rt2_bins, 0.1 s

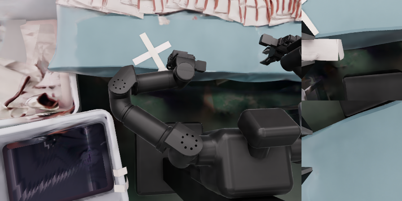R 444 -349 101, 0 0 -100, 94 -34 0, 54. L 362 170 81, 0 0 -100, -99 13 0, 34. Camera 73 447 1149, 13 -16 -98, -2 -99 16

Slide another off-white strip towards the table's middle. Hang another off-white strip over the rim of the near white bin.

0 128 128 128 128 128 128 125 115 145 127 128 128 125 255
